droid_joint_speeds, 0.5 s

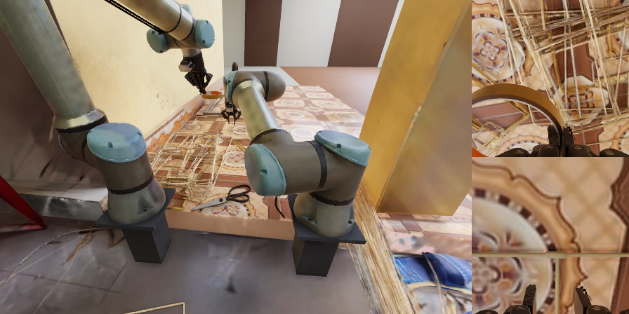R joints 104 -14 28 -120 -94 14, 905 72 57, 27 -1 -96, 1 100 0, 35. L joints 63 -96 119 -134 -86 -11, 518 167 341, 35 -9 -93, 26 97 0, 6. Camera -411 -57 531, 87 7 -50, 8 -100 0

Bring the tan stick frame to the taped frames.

[0.00, 0.02, -0.02, 0.00, 0.00, 0.00, 0.60, 0.30, 0.20, -0.43, 0.23, 0.03, -0.08, 1.00]
